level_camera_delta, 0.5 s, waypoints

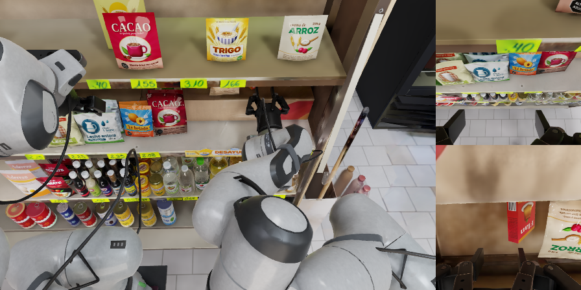R 155 695 760, -5 -15 99, -100 -3 -5, 48. L -346 570 539, -1 87 50, 100 1 1, 88. Camera 872, 0 80 61, 100 0 0

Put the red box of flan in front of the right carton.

R494502510501495498499
